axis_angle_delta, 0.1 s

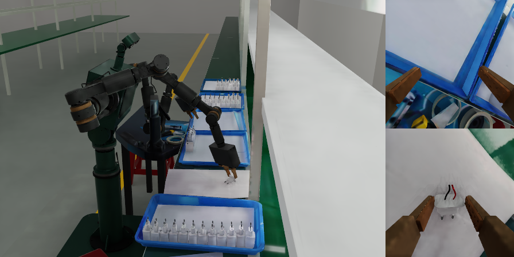R 596 -242 39, 34 3 -94, 63 -75 20, 38. L 356 431 81, 50 3 -86, 51 -82 27, 72. Camera 591 -1836 836, -10 93 -34, 99 11 0

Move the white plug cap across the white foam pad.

right position: 0.0 0.0 0.0; rotation: 0.17 0.70 -0.69 0.1; gripper: 5.3
left position: 0.0 0.0 0.0; rotation: 0.95 0.25 0.20 0.1
